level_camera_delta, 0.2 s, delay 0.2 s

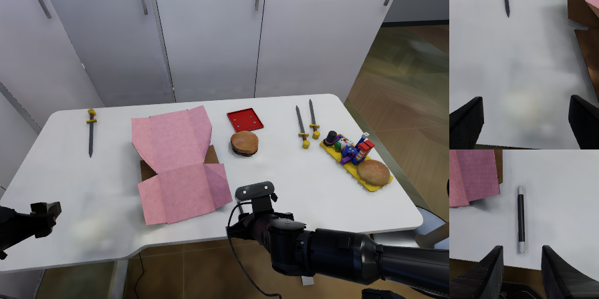R 63 525 237, -14 82 56, 97 1 23, 30. L -349 391 187, -14 70 70, 98 1 19, 69. Camera 607, 0 76 65, 100 0 0

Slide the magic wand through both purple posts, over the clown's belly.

R499506499500498498499 L500500500500500500501
